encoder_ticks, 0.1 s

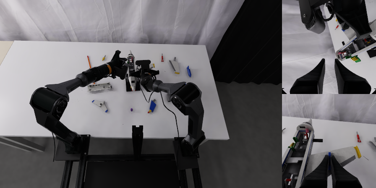R joints 34 112 -62 78 -30 -55, 437 -53 132, 86 9 -51, 11 -99 2, 5. L joints -26 92 -53 51 -17 43, 410 59 224, 73 -56 -40, -33 23 -92, 19. Camera -191 -29 918, 49 -1 -87, 2 -100 2
2439,3319,1339,2930,1703,1417,5,1750,3099,1440,2625,1851,2540,19

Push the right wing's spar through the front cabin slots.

2436,3317,1341,2922,1714,1427,20,1750,3099,1440,2625,1851,2540,19
